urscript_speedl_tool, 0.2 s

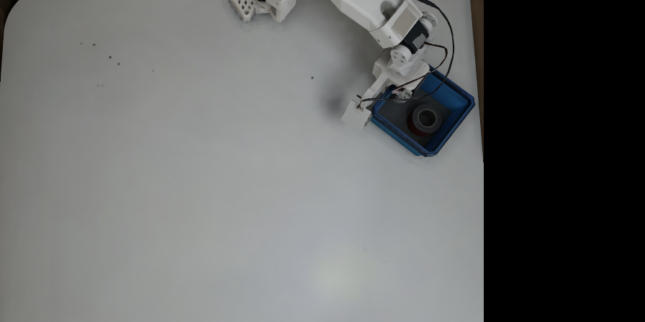R 228 682 222, 14 98 -12, -76 19 63, 10. Camera 713, -1 98 18, 100 1 0

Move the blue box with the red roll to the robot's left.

speedl(in_tool([0.003, -0.001, 0.000, 0.00, 0.00, 0.00]), a=5)
rq_move(234)
